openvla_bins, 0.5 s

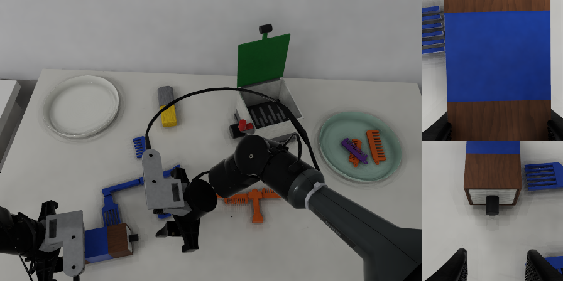R -88 149 613, -62 49 61, -19 -85 49, 41. L -260 205 633, 29 43 86, 20 85 -49, 52. Camera 688, 0 -51 -86

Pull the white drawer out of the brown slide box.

121 131 131 128 129 127 115 128 127 128 128 128 127 31
